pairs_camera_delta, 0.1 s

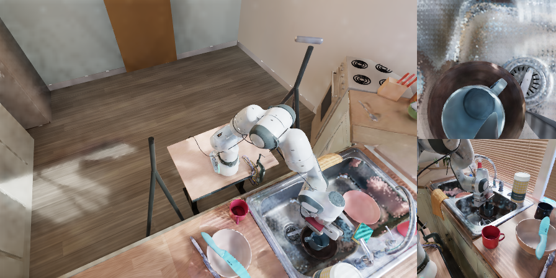R 547 479 1167, 4 68 73, -64 -54 54, 40. Camera 1124, 0 -64 -77

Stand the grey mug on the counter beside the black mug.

position x=+9 y=+17 z=+8 rotation rx=-0.3 ry=+0.2 rz=-0.5
